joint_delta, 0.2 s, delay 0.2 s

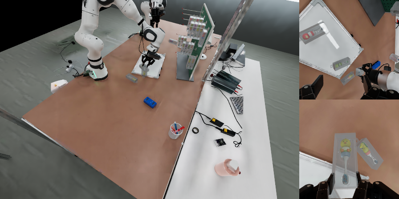R joints 87 27 -53 -121 13 114 75, 385 -285 126, -24 -38 -90, -69 -58 43, 46. L joints -63 -22 6 -155 6 173 -118, 291 76 333, 34 -55 -76, 73 -36 58, 77. Camera 851 -1152 876, -24 55 -80, 88 47 6

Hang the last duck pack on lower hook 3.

R547418514492415506389459 L500500500500500500500501
